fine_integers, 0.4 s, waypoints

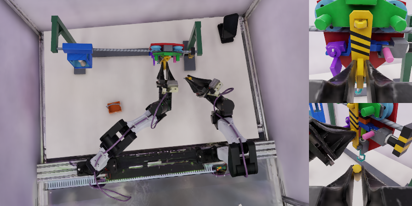R 348 -172 267, 67 70 26, 72 -69 1, 13. L 415 -70 282, 92 -10 39, -6 -99 -11, 14. Camera 40 21 1391, 19 -3 -98, -10 -99 1
34757,-17188,26742,-14727,-6364,-19362,1264,41486,-6997,28184,-17232,2055,-26083,1409

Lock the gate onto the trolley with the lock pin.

34766,-17195,26734,-14735,-6373,-19351,0,42205,-6748,27531,-17580,2192,-25619,1372
